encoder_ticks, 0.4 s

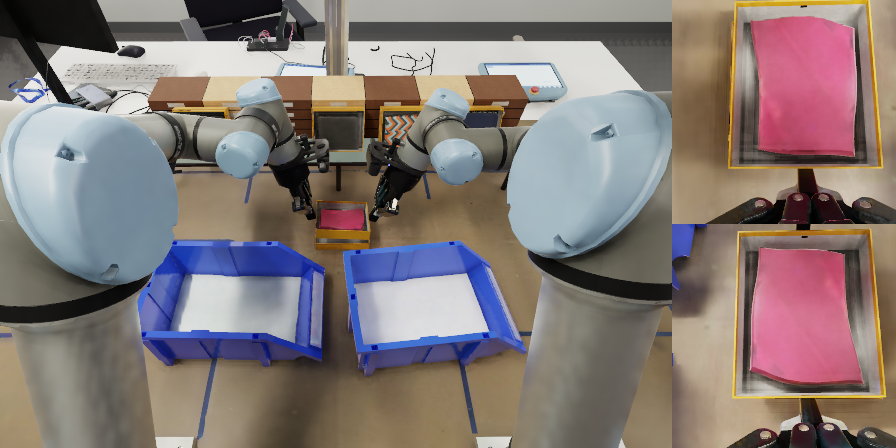R joints 94 -60 98 -122 -66 -87, 573 -90 65, -14 40 -91, 99 2 -14, 0. L joints -101 -120 -94 -60 74 78, 571 58 75, -13 -27 -95, -99 -2 14, 0. Camera 0 0 759, 62 0 -78, 0 -100 0
3112,1362,3164,665,1298,1056,0,904,680,976,1363,2888,2940,0

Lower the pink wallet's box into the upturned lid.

3110,1383,3158,651,1300,1052,0,903,659,984,1378,2886,2942,0
